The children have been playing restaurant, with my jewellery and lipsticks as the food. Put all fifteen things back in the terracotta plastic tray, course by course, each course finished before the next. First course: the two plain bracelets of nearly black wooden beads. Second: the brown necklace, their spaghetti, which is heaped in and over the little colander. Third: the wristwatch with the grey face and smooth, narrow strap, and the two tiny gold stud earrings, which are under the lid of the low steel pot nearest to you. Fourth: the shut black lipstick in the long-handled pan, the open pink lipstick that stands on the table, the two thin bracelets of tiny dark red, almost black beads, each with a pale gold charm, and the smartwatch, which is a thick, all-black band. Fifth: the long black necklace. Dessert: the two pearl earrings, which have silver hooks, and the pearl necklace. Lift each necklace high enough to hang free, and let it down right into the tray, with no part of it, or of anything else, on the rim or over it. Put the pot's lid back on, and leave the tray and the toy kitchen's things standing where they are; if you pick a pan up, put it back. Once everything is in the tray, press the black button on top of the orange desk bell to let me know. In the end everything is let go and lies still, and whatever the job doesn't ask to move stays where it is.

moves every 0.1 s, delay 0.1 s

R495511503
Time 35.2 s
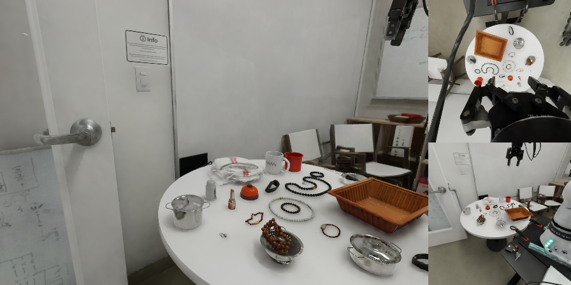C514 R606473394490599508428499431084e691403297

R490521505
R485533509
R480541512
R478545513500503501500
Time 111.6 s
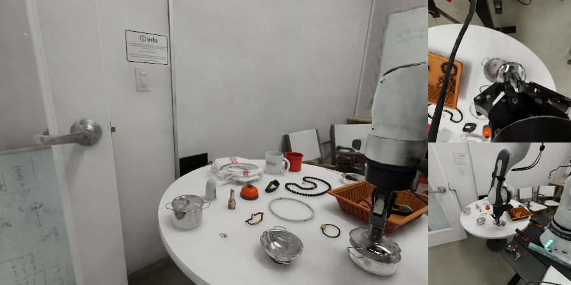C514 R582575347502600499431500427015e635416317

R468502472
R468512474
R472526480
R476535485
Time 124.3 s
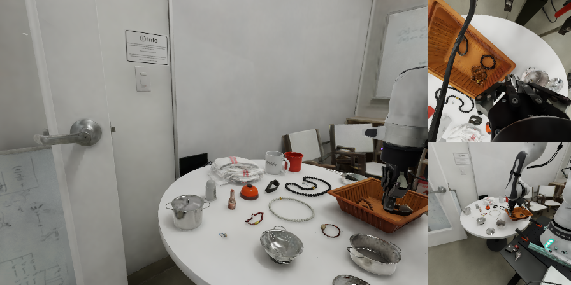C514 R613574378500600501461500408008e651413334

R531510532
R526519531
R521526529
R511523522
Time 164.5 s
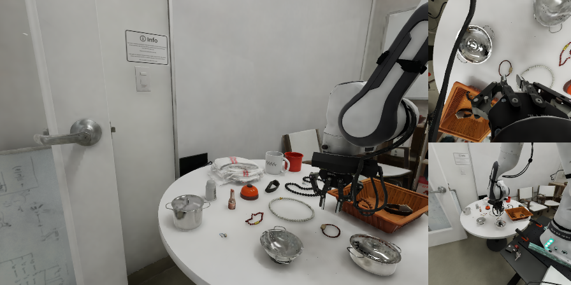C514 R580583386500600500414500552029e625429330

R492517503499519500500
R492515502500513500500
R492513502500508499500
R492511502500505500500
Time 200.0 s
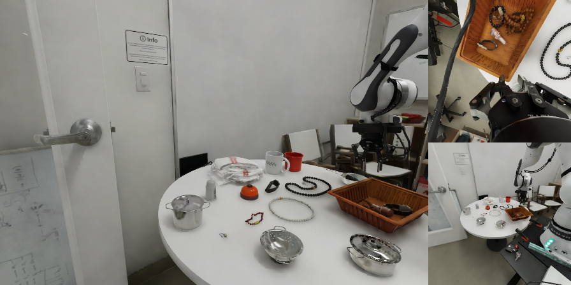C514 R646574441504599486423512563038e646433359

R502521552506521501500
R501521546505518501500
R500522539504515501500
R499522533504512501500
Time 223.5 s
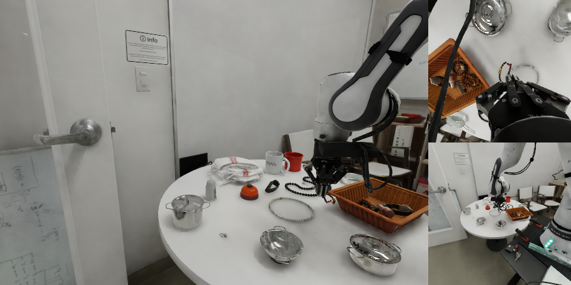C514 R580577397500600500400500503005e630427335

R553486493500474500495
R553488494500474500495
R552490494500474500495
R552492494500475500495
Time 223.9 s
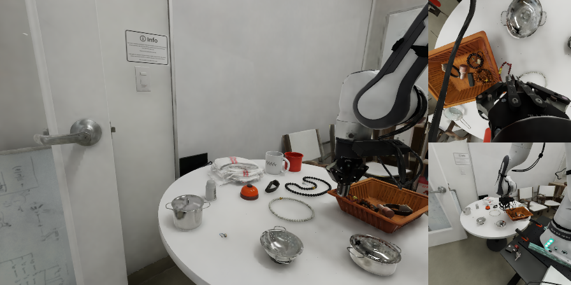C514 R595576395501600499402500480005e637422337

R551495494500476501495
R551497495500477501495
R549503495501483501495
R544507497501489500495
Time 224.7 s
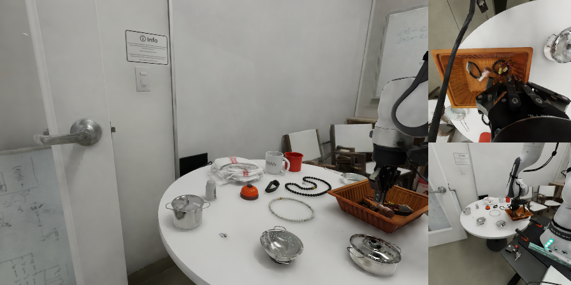C514 R619580392501600499410500455005e647419342

R506519504
R506517504
R503515505
R501513507
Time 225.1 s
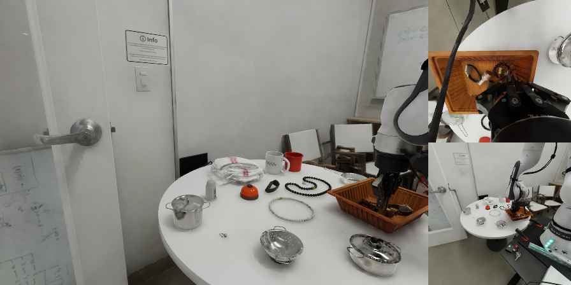C514 R621585391500600499411500455005e646422345

R500511508
R499511509
R499511510
R498509510
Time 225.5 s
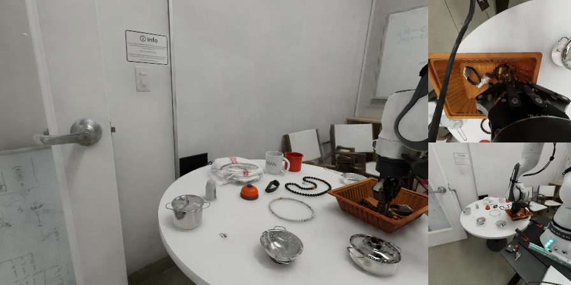C514 R622587391500600499411500455005e645423347

R499507510
R498505510
R499504509
R499504509
R499504509
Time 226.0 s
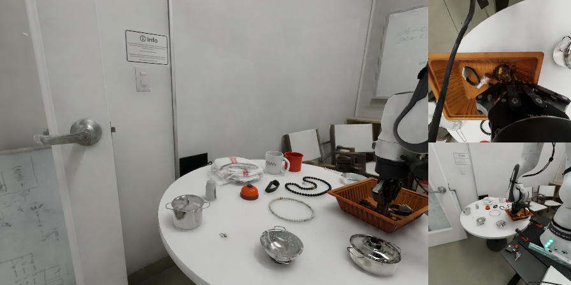C514 R621588391500600499411500455005e645424348

R499504508500499500514
R500504505500499500513
R500504502500499499513
hold
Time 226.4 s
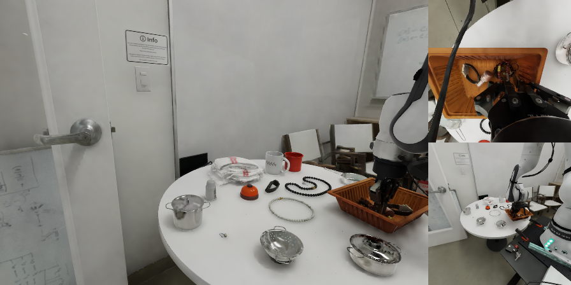C514 R621589393500600500411500453016e645425349

hold
R500496500
R500496499
R500496499
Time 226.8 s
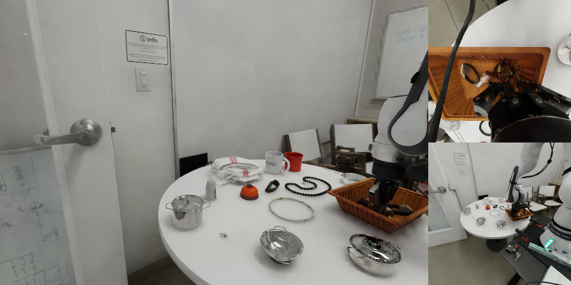C514 R621590393500600499412500453018e644427350

R500496499
R501496499
R502496500
R502496499
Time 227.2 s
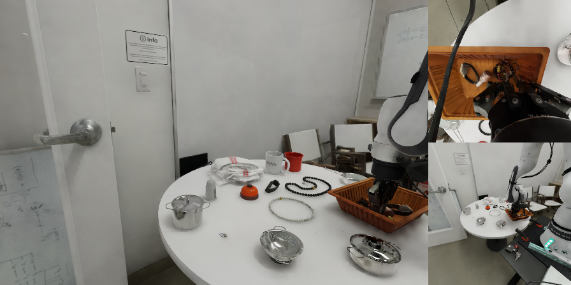C514 R621590393500600500412500453018e644426350

R502497499
R502498497
R502499496
R501499496
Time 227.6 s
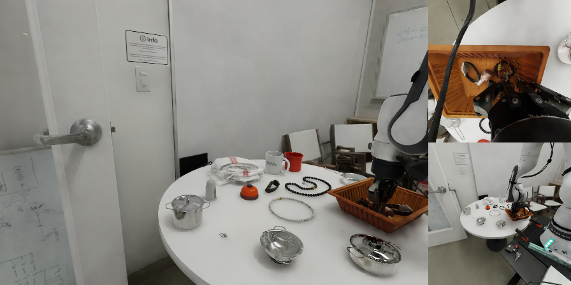C514 R621589394500600500412500453018e644426349

R501499497
hold
hold
hold
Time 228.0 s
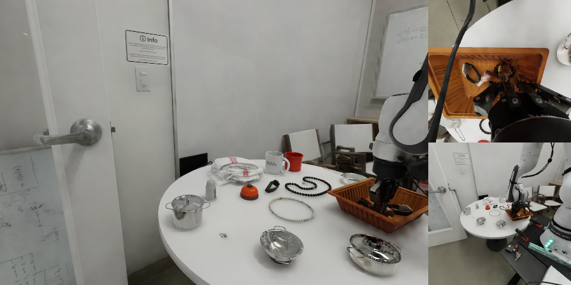C514 R621589393500600500412500453018e644426349

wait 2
R499489500
R499477500
R496462503499502500500
R493450506500504501500
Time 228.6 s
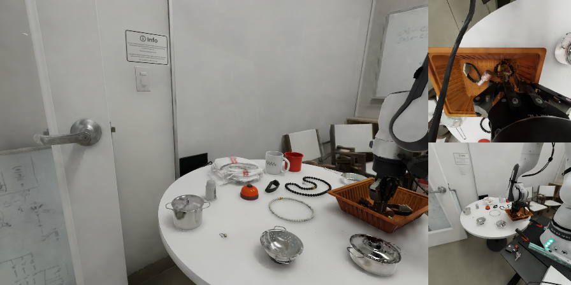C514 R621588393501600500412500453018e644425348

R483458514500510501500
R475470520500514500500
R469486526500518499500
R465497533500519499500
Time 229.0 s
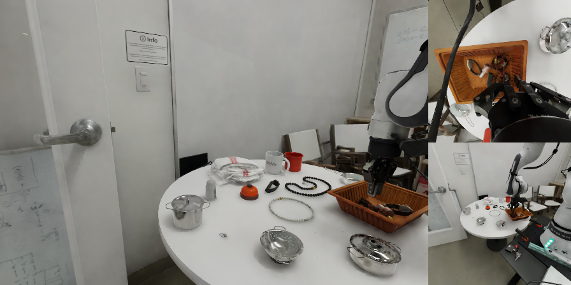C514 R616574396499600499407499464018e648417339

R463505538500520498540
R463510541500520498540
R462514542500521498540
R461517543500521498532
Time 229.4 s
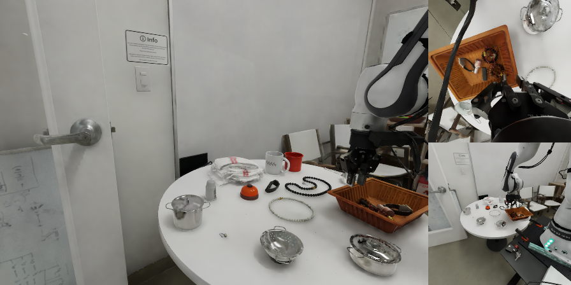C514 R607571403498600499402498482029e645418339

R460518542500521498523
R460518542500521499514
R459518542500522499505
R459519542500522499500
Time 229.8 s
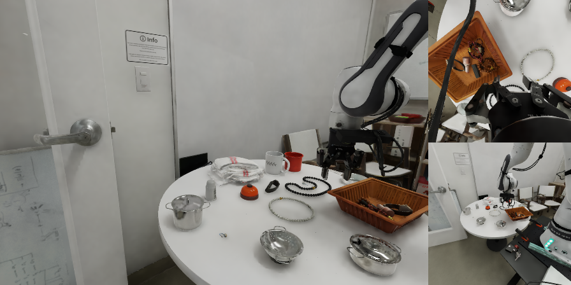C514 R596572412499600499400499504062e638424342

R459520542500522499500
R458521542500521499500
R458522542500521499500
R458522542500521499500
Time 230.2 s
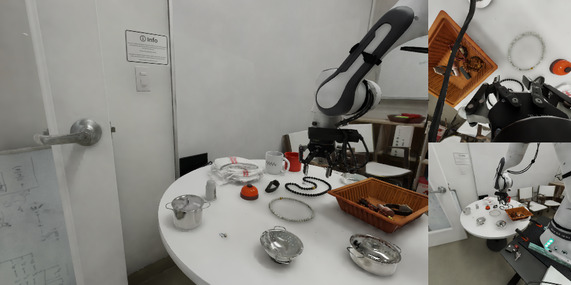C514 R583573422499600499404499529061e631433345

R458524542500521499500
R458525542500521499500
R459526541500520499500
R462527538500518499500
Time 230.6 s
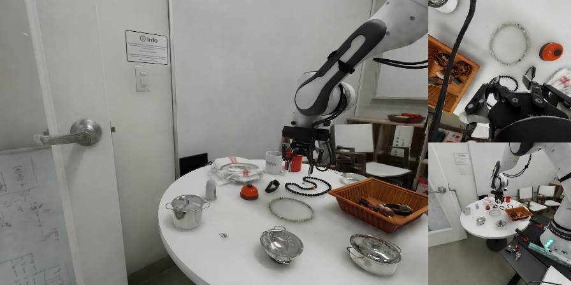C514 R572574432499600499413499549061e625443348

R469526531500514499500
R473526527500508499500
R477525524500504499500
R480524522
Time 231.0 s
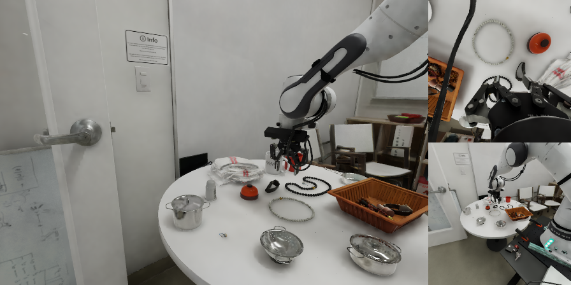C514 R564577439500600500421500561061e621453351

R483523520
R486522518
R489521516
R491521514
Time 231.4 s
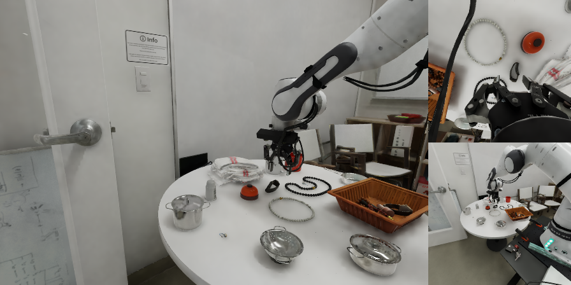C514 R559579442500600500421500562061e619460353

R493522513
R493523511
R495523510
R496521508
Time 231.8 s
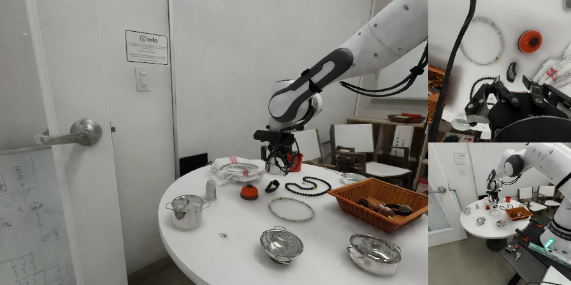C514 R557581444501600500421500562061e619465355

R498518507
R498516506
R499515505
R500515505
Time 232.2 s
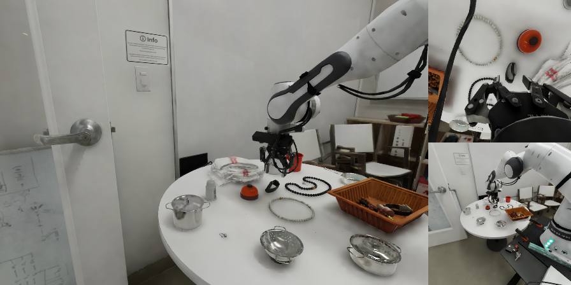C514 R556582445501600500421500562061e619467355

R499514504
R497509503
R495504501
R495499500
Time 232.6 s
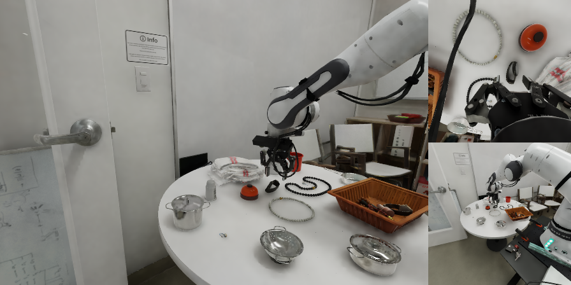C514 R557586446501600500421501562061e619471357

R496497499
R499497499
R500498498
R502499498
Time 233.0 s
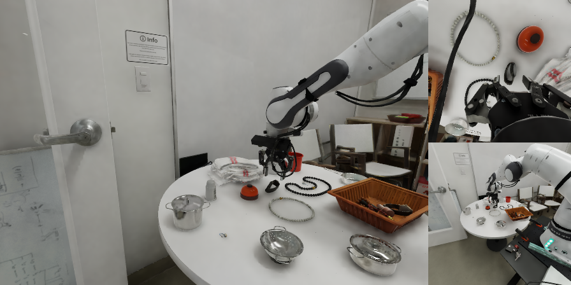C514 R556586447500600500421500562061e619472357

R502499498
R502499498
R502499498
R502499498
R502499498
R502499498
R502499498
R501499498
R501498498
R501498499
hold
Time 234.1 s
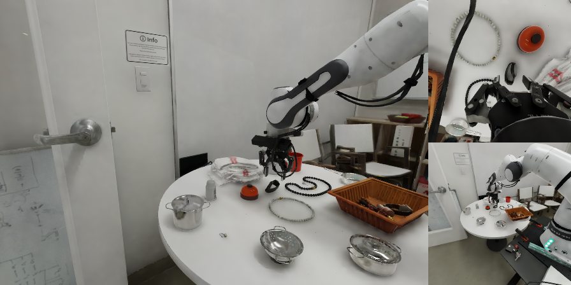C514 R556586446500600500421500562061e619471357

hold
hold
hold
hold
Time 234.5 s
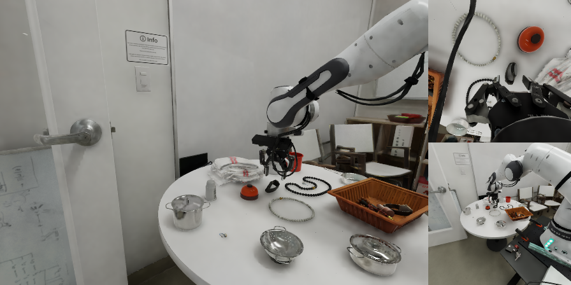C514 R556585446500600499422501562061e619471357

R497509500500501500500
R496516501500503500500
R495519501501503500500
R495522503501504500500
R494522505501504501500
R493520508502503501500
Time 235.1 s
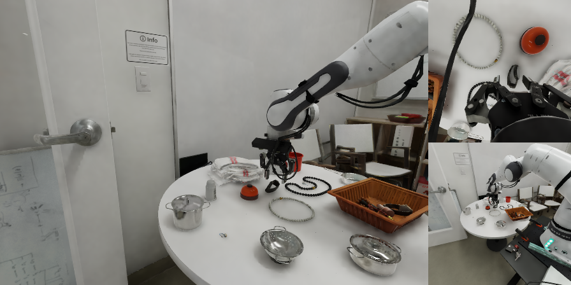C514 R557589444501600497423502563061e619472357

R492518510503503501500
R492517511503503501500
R491517511503503501500
R492516512503502502500
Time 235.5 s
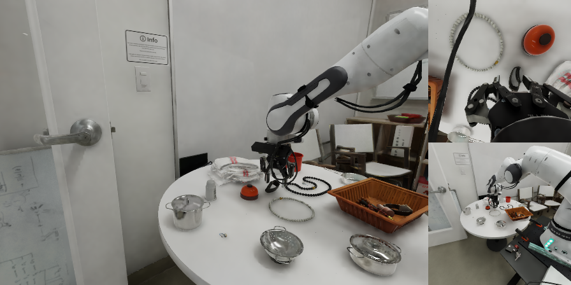C514 R557592443501600497424503565061e619474357

R492514512503502502500
R492512512503502502500
R492509511503502502500
R493509510502501501500
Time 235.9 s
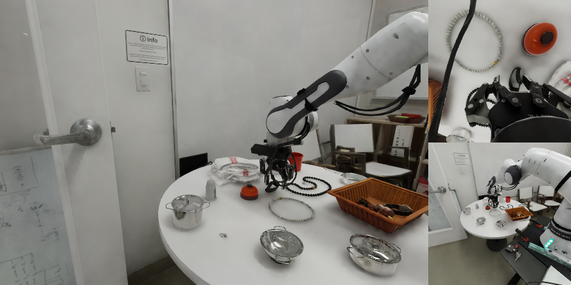C514 R557594443501600497424503566061e619476358

R493508510502501501500
R493508510
R493506509
R493504507502500501460
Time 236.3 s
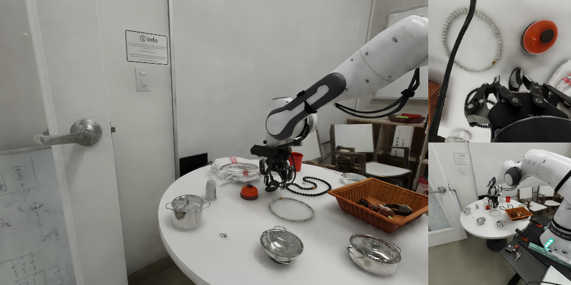C514 R556595445501600498425502566061e619478358

R494500505501500501460
R495498503501500501460
R498497500500500500460
R500498498500500500460
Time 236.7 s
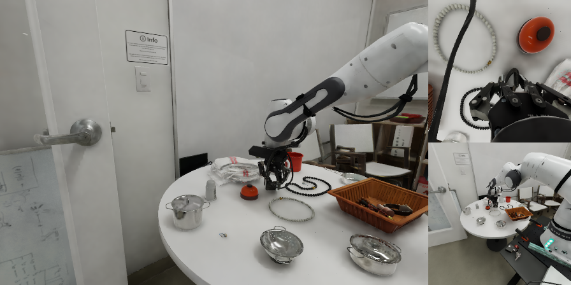C514 R555596446500600500425500567039e620481359

R500498498500500500466
R500499498500500500467
R500499498500500500467
R500499498
R500499498
R500499498
R500499498
R500499498
R500499498
R500499498
R500499498
R500499498
R500499498
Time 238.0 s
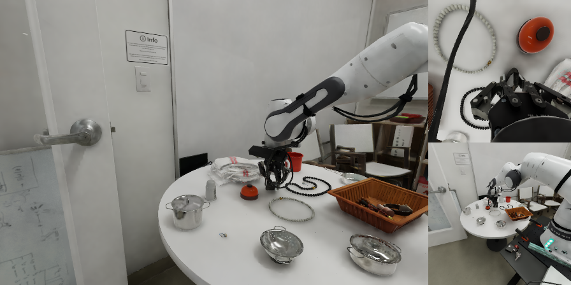C514 R555596446500600500425500567032e620481359

R500499498
hold
hold
hold
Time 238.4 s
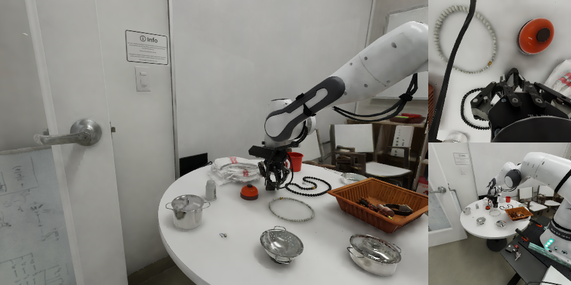C514 R555596446500600500425500567032e619481358

hold
hold
R501487501
R501475501
R502457501
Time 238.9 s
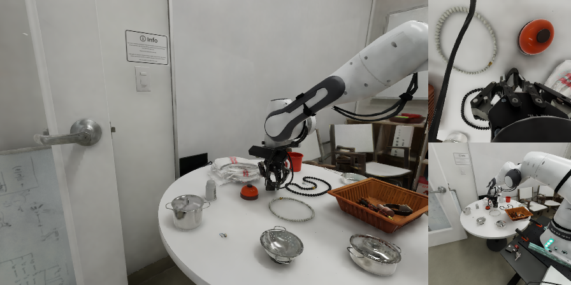C514 R555596446500600499425500567032e619479358

R503442501
R518431497500493499490
R534426492499487498490
R547437488499480497490
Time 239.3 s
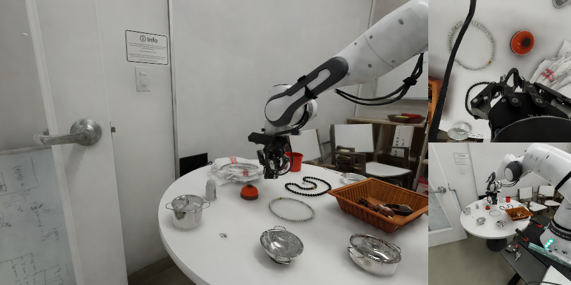C514 R553581446497600500424497565032e620469356

R553449485499475496490
R556461484500472496490
R555470484501471497490
R553475485502471498490
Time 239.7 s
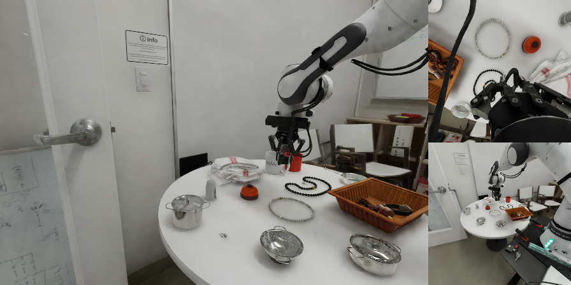C514 R565567443498600498412499547032e624450353

R552476486502470499490
R552477487502470499490
R552478489501470500490
R553479490501470500490
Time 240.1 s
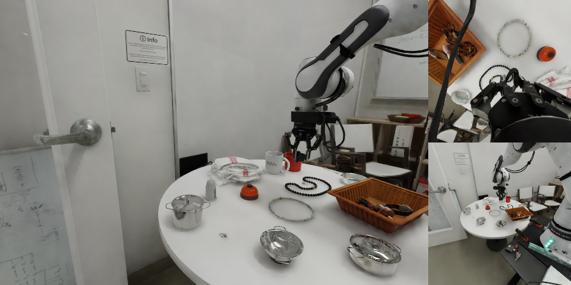C514 R579562438500600498402500520032e630437349

R553480491502470500490
R553482492502470500490
R552484492502470500490
R552486493502470501490
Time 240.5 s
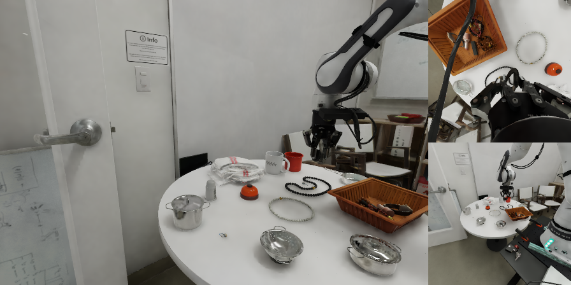C514 R591559433500600497400500496032e637429347

R552487495503471501490
R552489496503471501490
R552490496503471500490
R551493496503470500490
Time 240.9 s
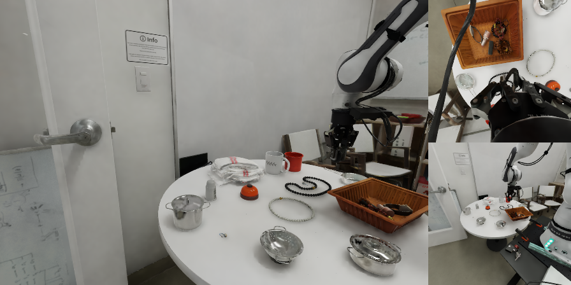C514 R607558428500600497407499464032e646421345

R551495497503470500490
R550498498503470500490
R550501499503471501490
R548505500503471501490
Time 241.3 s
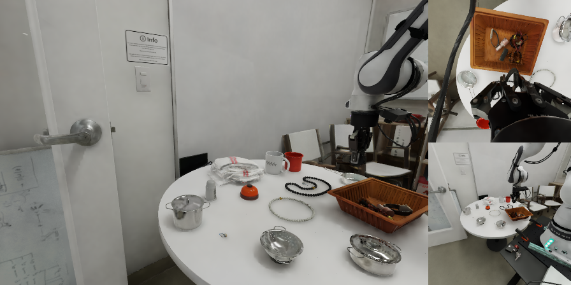C514 R621560423500600496421498439032e653417343

R547509501503471500490
R543516503503471500490
R539522505504471500490
R530530508504477500490
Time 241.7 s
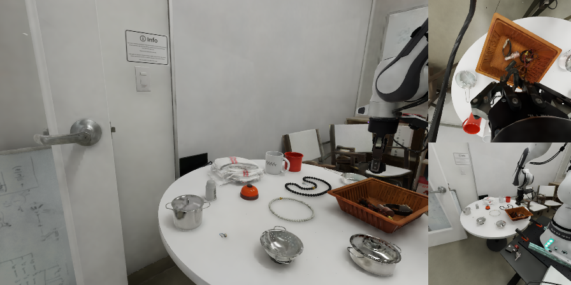C514 R634565419500600496441497420032e658416344

R522537512503484500490
R514544516503490500490
R507545519502494500490
R504537521502497500490
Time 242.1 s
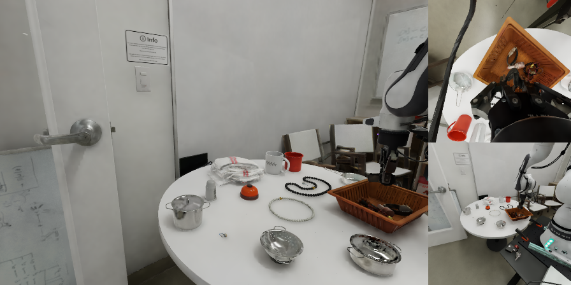C514 R640575416501600497454498411032e658419349

R502532524
R501527527
R501524528503499501490
R501521527503500501490
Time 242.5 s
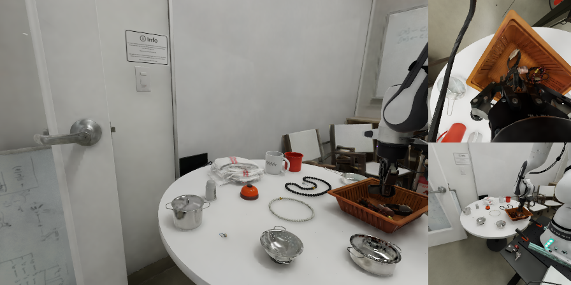C514 R640584415502600497456498410032e656425355

R501519526
R501515526
R501514526
R501513526
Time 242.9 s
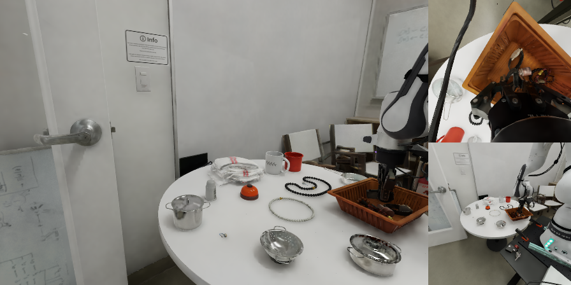C514 R640588415502600498456499410032e655428358

R502514526
R502514525
R502512525
R501509525
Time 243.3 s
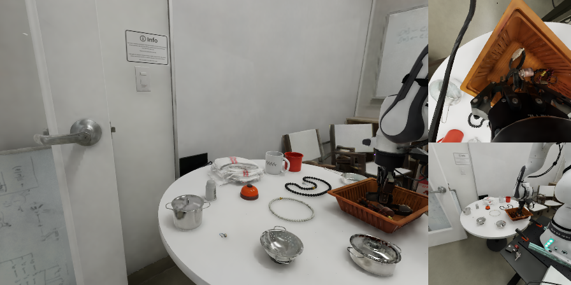C514 R640591415502600498455499410032e654429359

R501506525
R501505525
R502505524
R502505524
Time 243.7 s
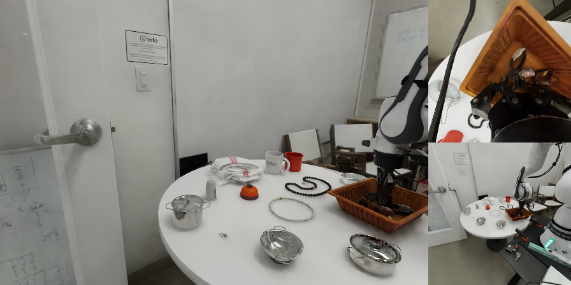C514 R640591415502600498455499410032e654430360

R502505522502499502514
R501505517501499501514
R501504510501500501514
R499502504500500500508
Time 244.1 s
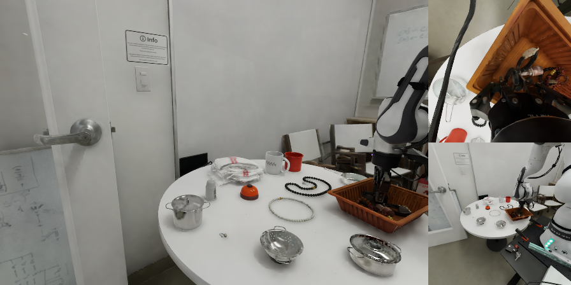C514 R641592421500600499456500410041e655432362

R497499500
R496497498
R498496497
R499496497
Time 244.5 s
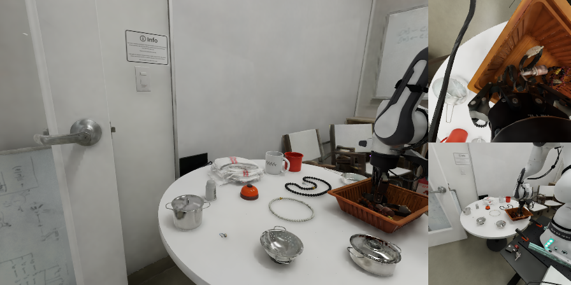C514 R640593422500600500456500410045e655434364

R500496497
R500496497
R500496497
R501497497
R502497497
R503498497
